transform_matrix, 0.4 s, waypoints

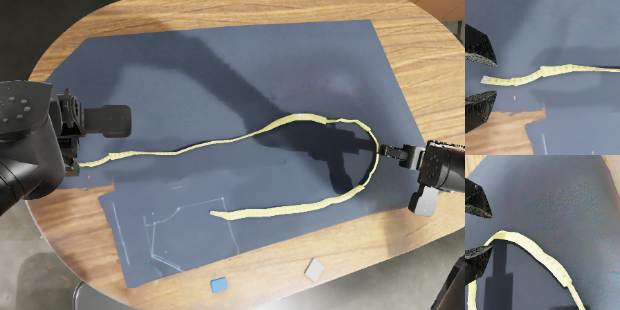R 397 -548 52, 43 -20 -88, 20 97 -12, 38. L 382 256 47, 1 -12 -99, -100 -3 0, 35. Camera 146 195 848, 27 -32 -91, -10 -95 31
right matrix: -0.880 0.204 0.429 0.397 0.127 0.971 -0.202 -0.548 -0.458 -0.123 -0.880 0.052; gripper: 0.038
left matrix: 0.030 -1.000 0.005 0.382 -0.992 -0.031 -0.123 0.256 0.124 -0.002 -0.992 0.047; gripper: 0.035

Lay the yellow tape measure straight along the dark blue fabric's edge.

right matrix: -0.735 0.561 0.381 0.395 0.500 0.828 -0.254 -0.548 -0.458 0.004 -0.889 0.045; gripper: 0.036
left matrix: 0.030 -1.000 0.004 0.382 -0.992 -0.030 -0.125 0.255 0.125 -0.001 -0.992 0.047
